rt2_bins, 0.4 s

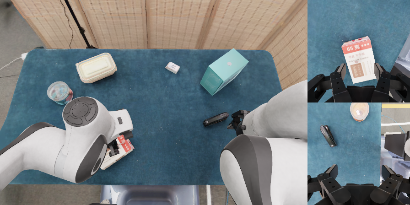R 329 -249 309, -1 0 -100, -100 1 1, 85. L 345 135 174, 0 0 -100, -92 -39 0, 55. Camera 228 -14 848, 38 1 -93, 4 -100 1

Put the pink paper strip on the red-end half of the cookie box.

1 128 128 128 128 128 128 0 128 128 128 128 128 128 89
